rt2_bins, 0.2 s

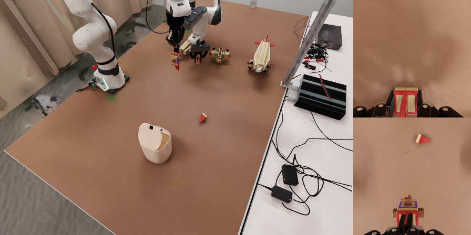R 465 -489 370, -1 -1 -100, 2 -100 1, 6. L 383 -68 14, 0 0 -100, -83 -55 0, 31. Camera 861 -1146 848, -33 52 -78, 87 50 -3

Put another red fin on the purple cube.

0 128 128 128 128 128 128 254 128 128 128 128 128 128 254
